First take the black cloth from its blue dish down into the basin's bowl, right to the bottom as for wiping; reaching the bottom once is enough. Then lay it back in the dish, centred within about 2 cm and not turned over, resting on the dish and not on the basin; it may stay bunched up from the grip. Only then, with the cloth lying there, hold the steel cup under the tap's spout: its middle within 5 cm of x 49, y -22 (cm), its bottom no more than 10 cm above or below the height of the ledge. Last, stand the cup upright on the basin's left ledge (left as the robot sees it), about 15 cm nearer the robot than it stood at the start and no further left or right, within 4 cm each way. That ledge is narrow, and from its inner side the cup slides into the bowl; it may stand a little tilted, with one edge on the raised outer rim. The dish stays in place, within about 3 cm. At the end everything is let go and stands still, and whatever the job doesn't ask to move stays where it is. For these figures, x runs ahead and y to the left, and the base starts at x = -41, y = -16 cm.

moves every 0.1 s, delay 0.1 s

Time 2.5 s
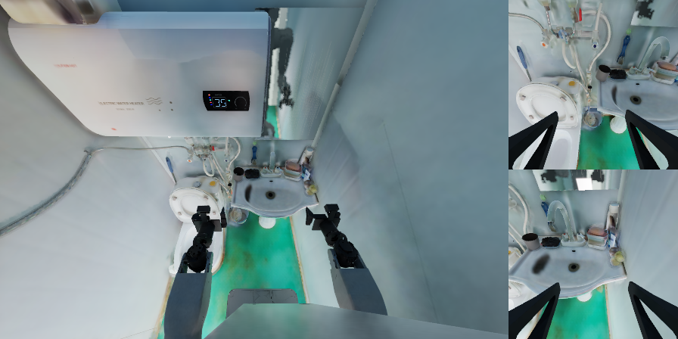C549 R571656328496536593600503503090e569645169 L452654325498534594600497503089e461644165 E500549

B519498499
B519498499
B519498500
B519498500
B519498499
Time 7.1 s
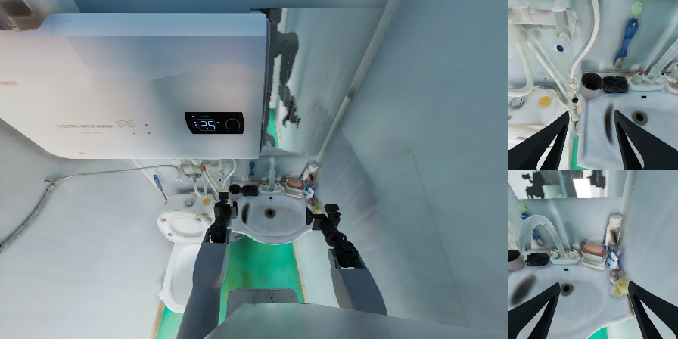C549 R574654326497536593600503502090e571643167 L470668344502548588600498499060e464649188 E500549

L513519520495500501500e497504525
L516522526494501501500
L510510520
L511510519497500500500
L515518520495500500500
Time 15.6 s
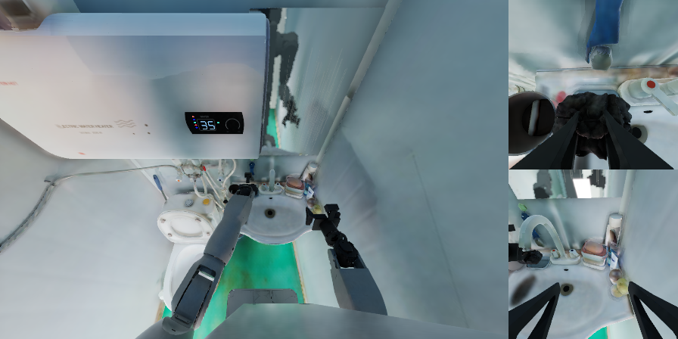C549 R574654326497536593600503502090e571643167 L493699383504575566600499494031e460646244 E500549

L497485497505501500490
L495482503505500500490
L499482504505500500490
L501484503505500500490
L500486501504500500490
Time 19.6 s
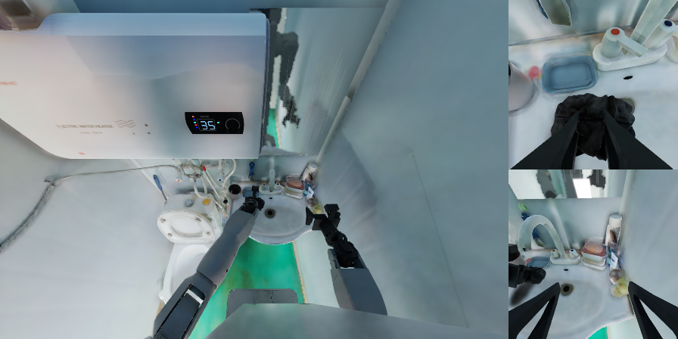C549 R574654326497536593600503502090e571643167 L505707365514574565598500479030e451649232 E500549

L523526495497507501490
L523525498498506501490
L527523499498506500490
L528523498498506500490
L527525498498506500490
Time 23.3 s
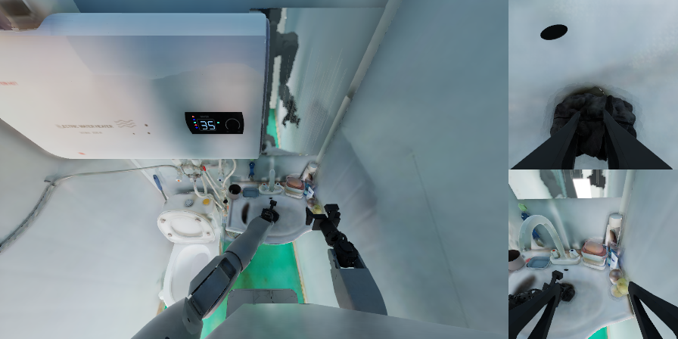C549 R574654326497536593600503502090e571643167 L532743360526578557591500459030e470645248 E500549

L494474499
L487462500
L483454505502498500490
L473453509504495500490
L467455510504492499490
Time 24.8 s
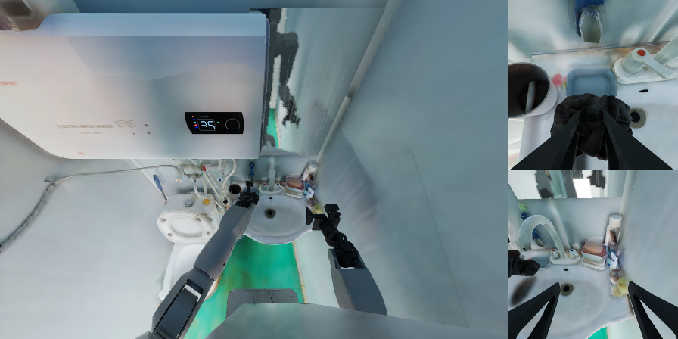C549 R574654326497536593600503502090e571643167 L495701372507573568599501489030e450648235 E500549

L499490509502498499490
L499490510
L499489510502498500490
L500490508
L501492505e497499505
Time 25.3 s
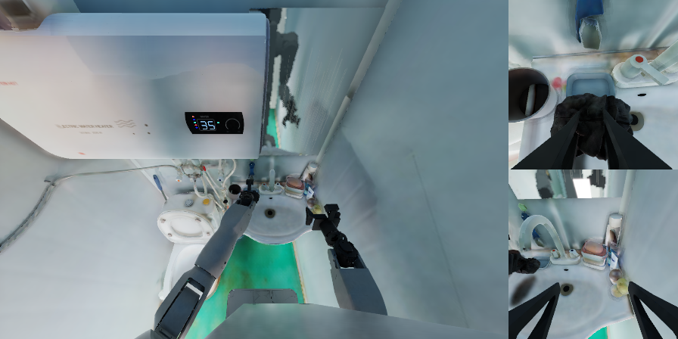C549 R574654326497536593600503502090e571643167 L495699374506573568600500491030e451648236 E500549

L502494504e497499504
L501493505
L500493504
L500493504
L500495503
L499497503
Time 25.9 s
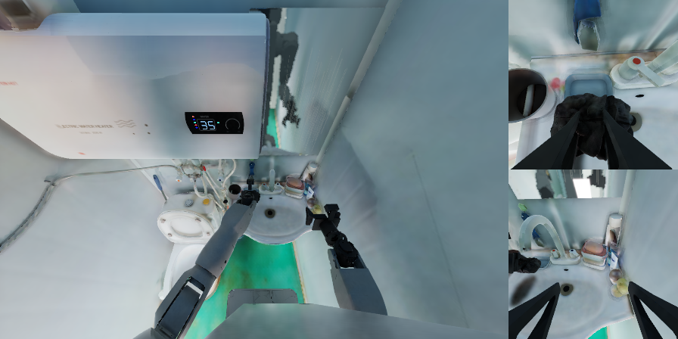C549 R574654326497536593600503502090e571643167 L497699374507573568600499491030e451648237 E500549

L499498502
hold
hold
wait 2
L500501513
L500502526
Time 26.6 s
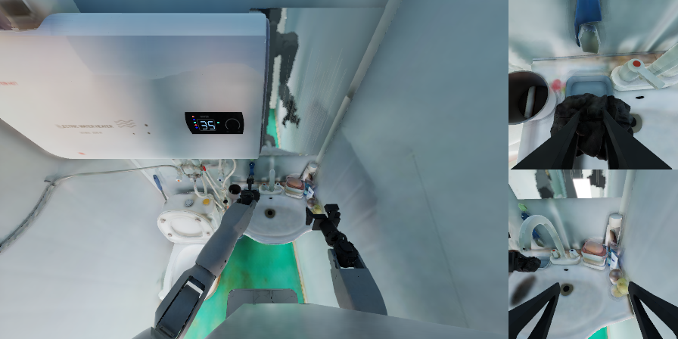C549 R574654326497536593600503502090e571643167 L496699375506572569600500492030e451647239 E500549

L500501538500499500490
L503499538
L506498525501499499490
L504506515
L504515508
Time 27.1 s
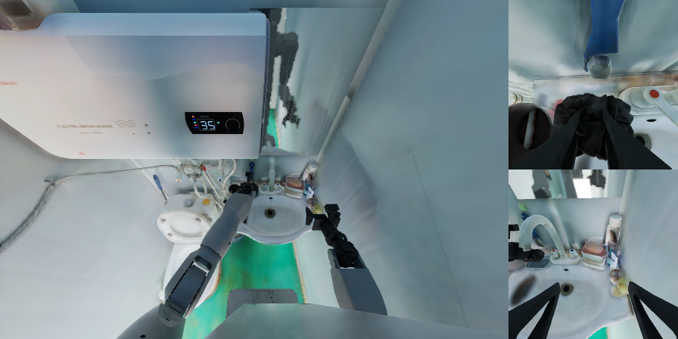C549 R574654326497536593600503502090e571643167 L494699390504572570600500494030e455644251 E500549

L502518505
L502514502
L503510502
L503508501
L504506501
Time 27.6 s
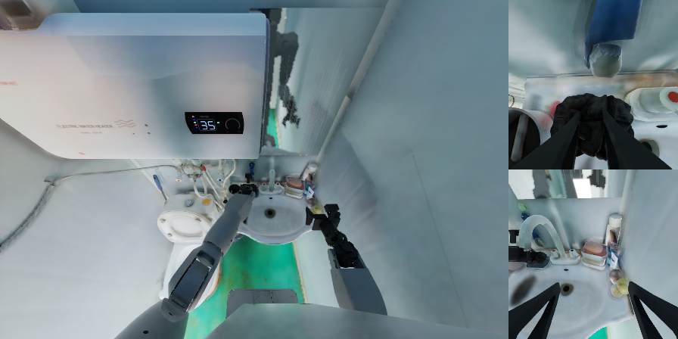C549 R574654326497536593600503502090e571643167 L493707391503572569600500495030e456643253 E500549

L504505501
L504507500
L504507500
L504505499
L504502500
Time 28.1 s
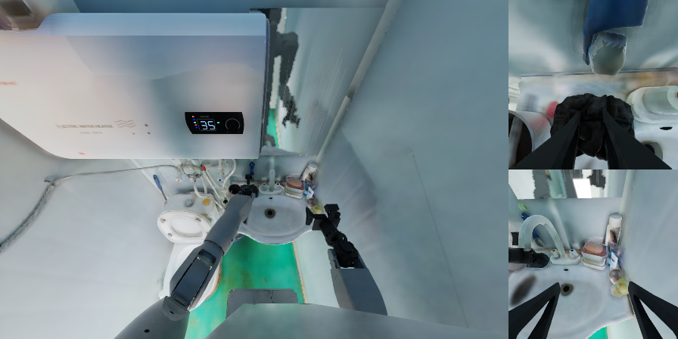C549 R574654326497536593600503502090e571643167 L493710392503572569600500495030e457642254 E500549

L504500500
L504500500
L504500500
L504500500
L503500500
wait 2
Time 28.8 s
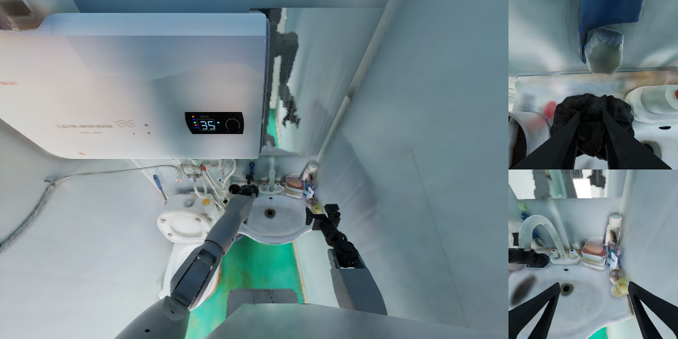C549 R574654326497536593600503502090e571643167 L494710392504572569600500494029e458642254 E500549

hold
hold
L501500500500500500514
L500500500500500500514
L500500500500500500512
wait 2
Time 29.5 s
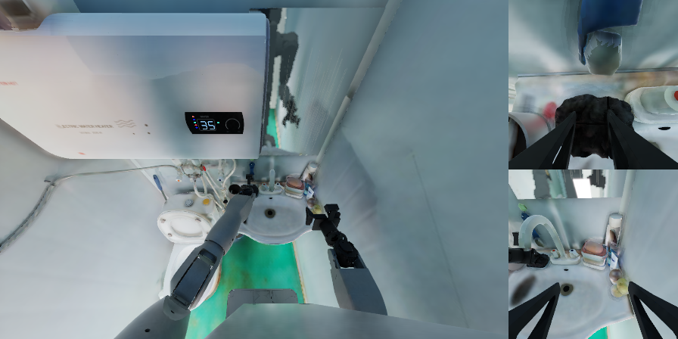C549 R574654326497536593600503502090e571643167 L494710392504572569600500494041e458642255 E500549

hold
hold
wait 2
L500492499
L500483499
L499473495
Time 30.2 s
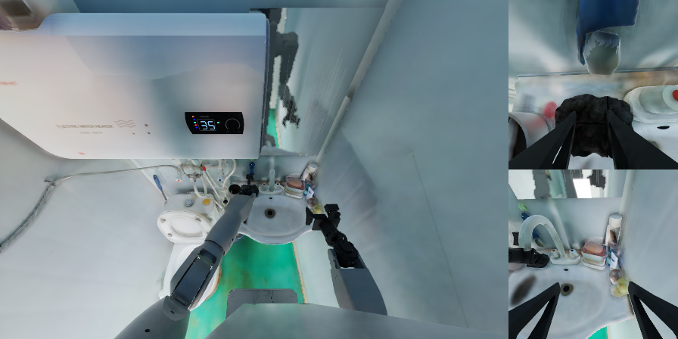C549 R574654326497536593600503502090e571643167 L495709391504572569600500494041e457643254 E500549

L497468491
L484474485501497503500
L473483481501494506500
L477493483500495505500
L475502486500493506500
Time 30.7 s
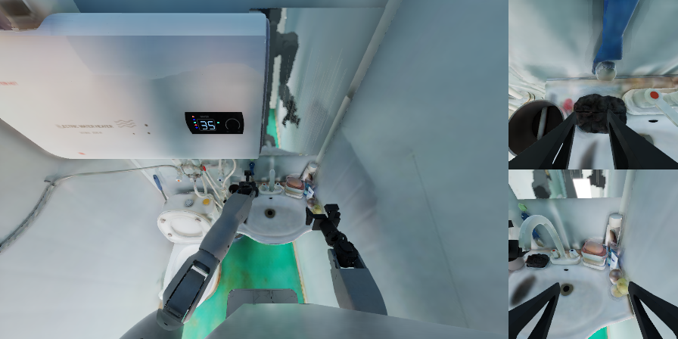C549 R574654326497536593600503502090e571643167 L490695387499571571600504498041e454645247 E500549

L467504489501491508500
L470504491501492507500
L475503491501493506500
L476502492501493507500
L479502494502494506500
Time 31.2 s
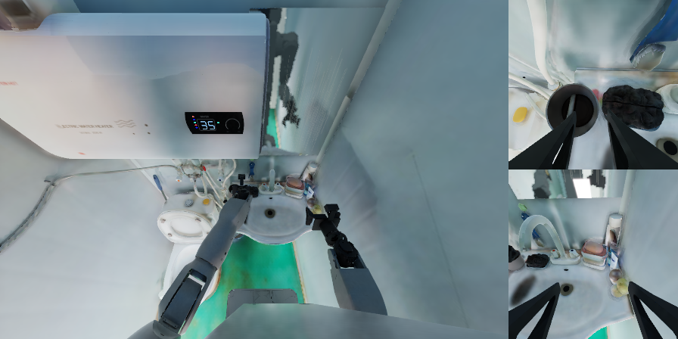C549 R574654326497536593600503502090e571643167 L476697382480569570598516511041e452647242 E500549

L483502495501496504500
L487502495500497503500
L487501496500497503500
L488500497501497503500
L490501497501497503500
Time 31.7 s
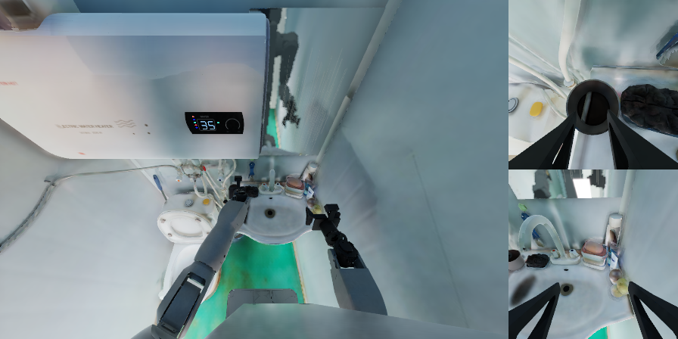C549 R574654326497536593600503502090e571643167 L470697380472566569596522518041e452647240 E500549

L490501497501497502500
L491501497500498502500e507502495
L490501497500498502500e509502495
L495502497
L503503498
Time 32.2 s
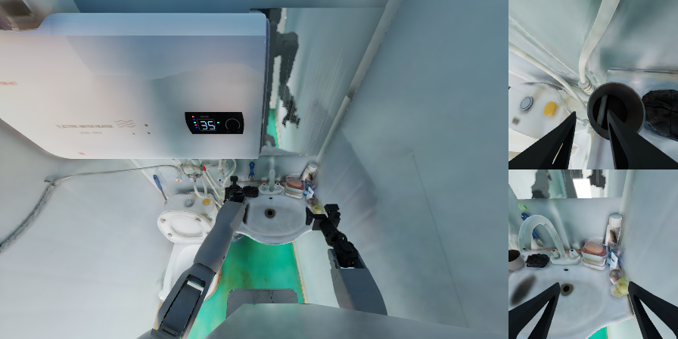C549 R574654326497536593600503502090e571643167 L462697380465563569593527523041e453648238 E500549

L504502498
hold
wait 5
L495504507498499499500
L491507512497498497500
L494505513497499497500
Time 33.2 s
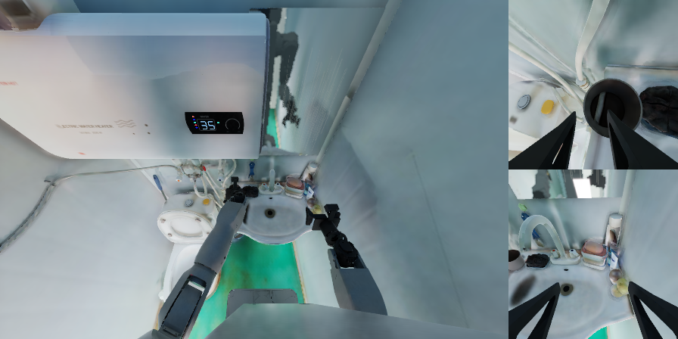C549 R574654326497536593600503502090e571643167 L463699379466565568594526522041e454648238 E500549

L493502512
L495505509
L494508507
L495506504
L496504504
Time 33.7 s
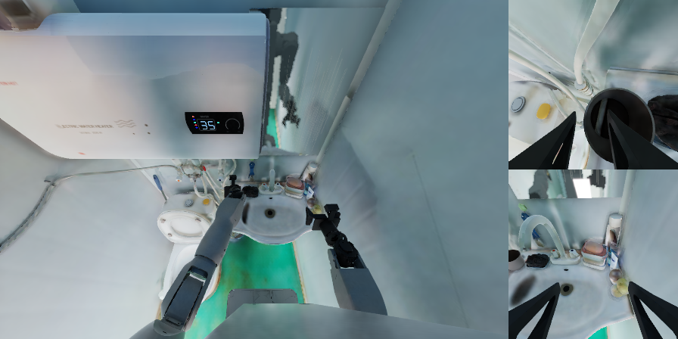C549 R574654326497536593600503502090e571643167 L460702384466567566594525523041e454646244 E500549

L497503506
L497503507
L496504507
L497502505
L498500503
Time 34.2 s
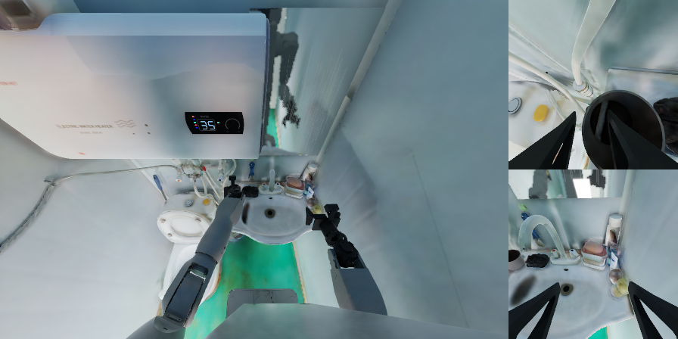C549 R574654326497536593600503502090e571643167 L459704385467567566594524523041e454646246 E500549

hold
hold
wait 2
L500499500500500499460
L500500500500500499460
L500500500500500500474
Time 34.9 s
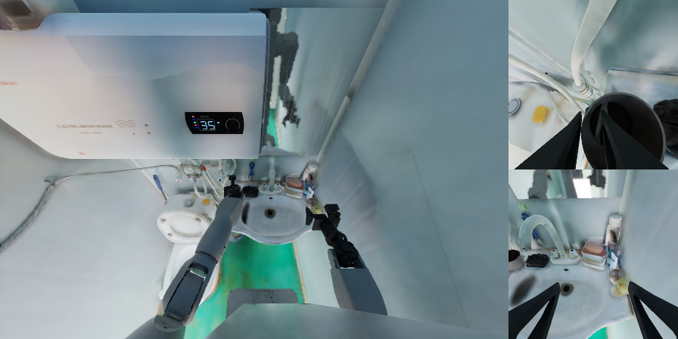C549 R574654326497536593600503502090e571643167 L459704386467567566594524523020e454645246 E500549

L500502498499500500487
L499502498499500500489
L499501499500500500489
L500501499500500500489
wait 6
L502493495
L505486491
L506487485
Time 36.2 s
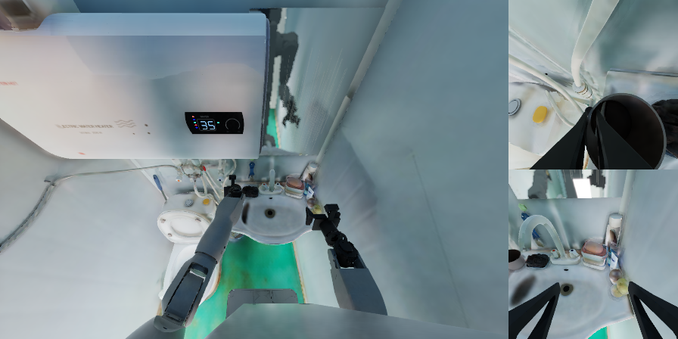C549 R574654326497536593600503502090e571643167 L460703385467568566595524522012e454646245 E500549

L505487486
L503489488
L501490490
L499492496
L500492498
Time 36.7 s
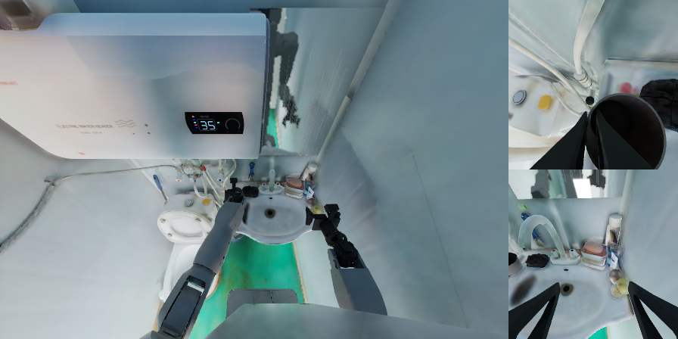C549 R574654326497536593600503502090e571643167 L463700377468569565595524521012e454648237 E500549

L500492498e506502495
L500491497e507502493
L500493496
L506494495
L505493496
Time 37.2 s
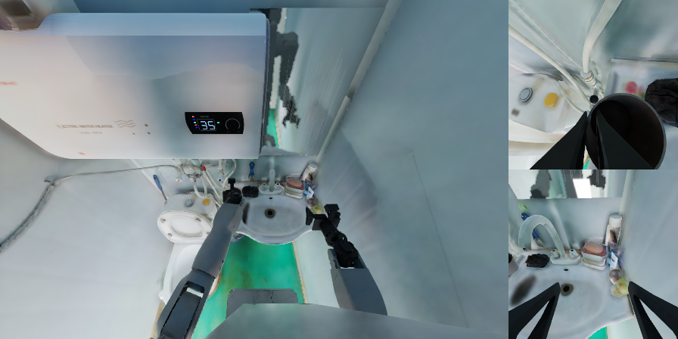C549 R574654326497536593600503502090e571643167 L460698374467568565594524523012e454649234 E500549

L503493500
L502494503
L501494504
L501494504
L501494505
L501494504
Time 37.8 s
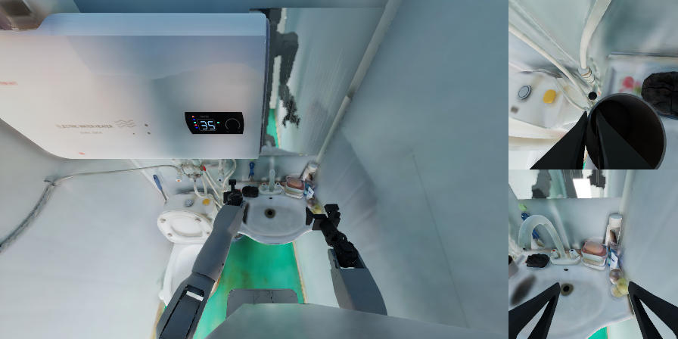C549 R574654326497536593600503502090e571643167 L462699373468569565595524522012e454649232 E500549

L500495503
L500498502
hold
hold
hold
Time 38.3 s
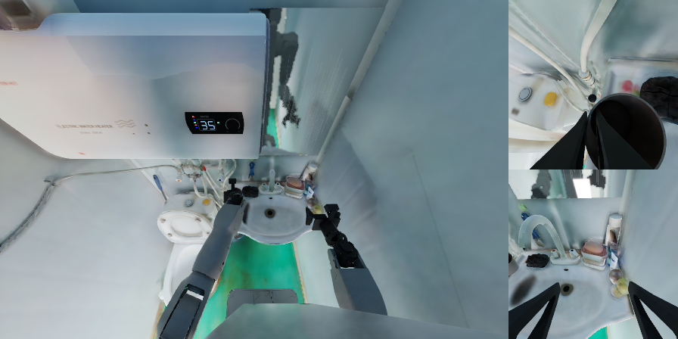C549 R574654326497536593600503502090e571643167 L462697374468568566595524522012e454649232 E500549

hold
L506501496499503497490
L512501492499507495490
L518502486498512493490
L518506481497513492490
L520508482497514492490
L528509485498515493490
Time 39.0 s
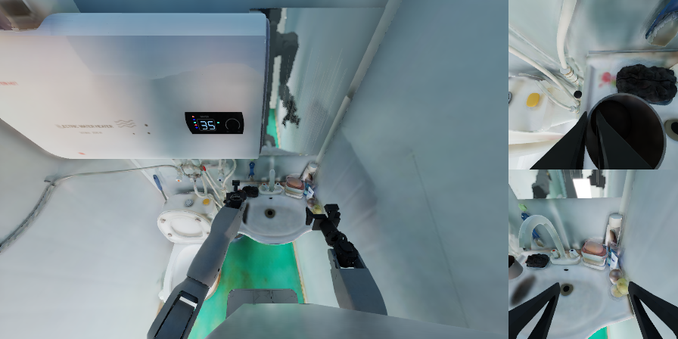C549 R574654326497536593600503502090e571643167 L471697369486572568599514506012e449649229 E500549

L531509493499513495490
L533508498499511496490
L533507501499509496490e493497512
L532507504500508497490e495496515
L530508506500508498490
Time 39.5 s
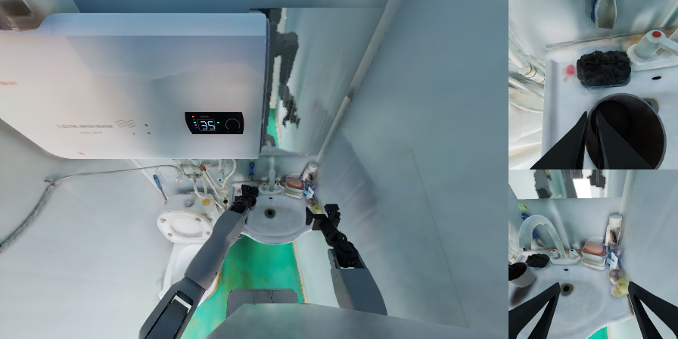C549 R574654326497536593600503502090e571643167 L486702366504574567599506487012e444649229 E500549

L527508507500507499490
L530509506499508499490
L534509506499508498490
L536507505500508497490
L533507505500507498490
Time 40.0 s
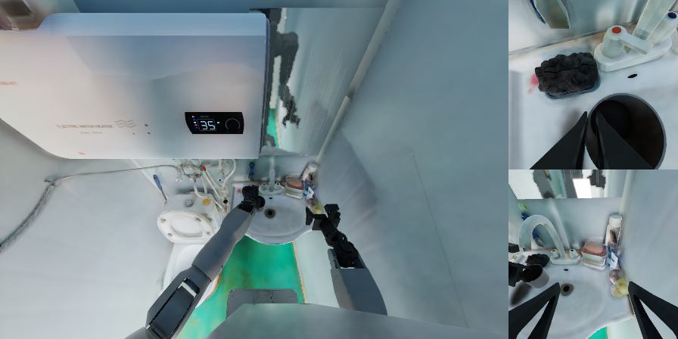C549 R574654326497536593600503502090e571643167 L503708368517574565596503471012e446647237 E500549

L528507504500507499490
L524503505500506498490
L518503504500504498490
L513504502500503499490
L511503502
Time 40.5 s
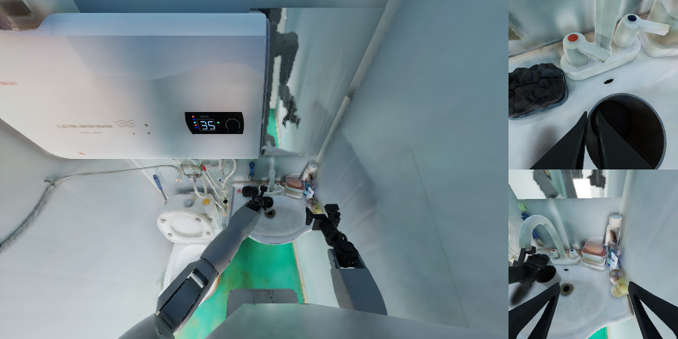C549 R574654326497536593600503502090e571643167 L516710369525573563592501462012e450646242 E500549

L510502502499502499490
L510502501499503499490
L510502501
L508502501500502499490
L509501501
